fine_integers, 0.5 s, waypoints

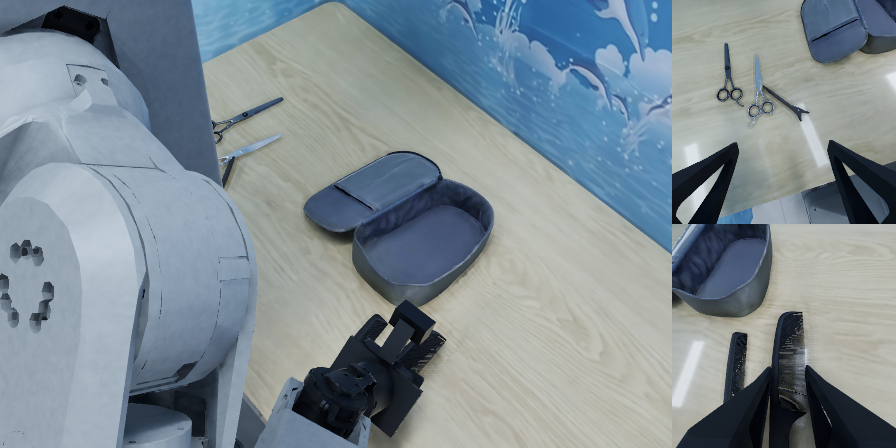R 294 -159 33, 69 17 -70, 17 -98 -8, 35. L 228 264 118, 61 -18 -78, -28 -96 0, 89. Camera -72 -476 948, 39 47 -79, 77 -64 0
29389,-15917,3342,-27696,-1863,-11450,3550,22767,26409,11816,28450,-4143,10132,8935

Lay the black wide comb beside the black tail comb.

28069,-15887,1875,-27599,-2242,-11354,2511,22763,26407,11813,28445,-4145,10128,8925
